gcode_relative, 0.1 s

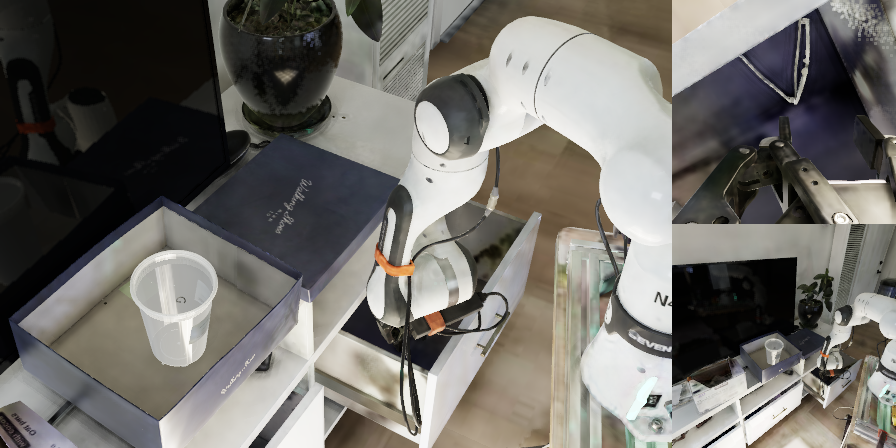R 307 -347 227, 0 -2 -100, 75 66 -1, 50. Camera 218 695 1490, 16 -72 -68, -98 -22 0

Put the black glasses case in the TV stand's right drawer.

G91 G1 X0.0 Y1.1 Z16.9
